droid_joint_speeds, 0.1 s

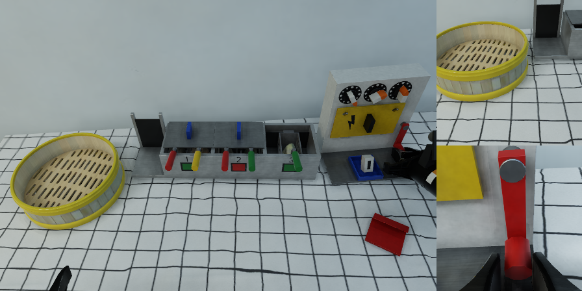R joints -16 126 -53 -25 -49 13, 501 -371 26, 93 6 -37, 4 -100 -4, 20. L joints 2 -1 0 -6 19 6, 178 292 164, 96 -2 -27, -3 -100 -2, 100. Camera 5 20 564, 71 3 -70, -1 -100 -5

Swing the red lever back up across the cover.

[0.03, 0.00, 0.01, -0.16, -0.06, 0.58, 0.81, 0.00, 0.00, 0.00, 0.00, 0.00, 0.00, 0.00]
